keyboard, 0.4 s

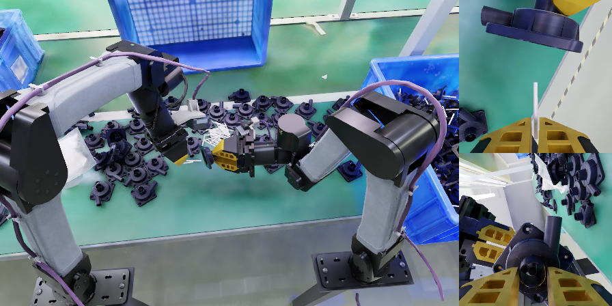R -29 588 382, -100 7 1, 7 98 -18, 17. L -115 565 355, 31 89 -33, 54 -45 -71, 1. Camera 719, 0 84 55, 100 0 0

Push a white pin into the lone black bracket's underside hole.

R> x17 L> d12 w3 x1
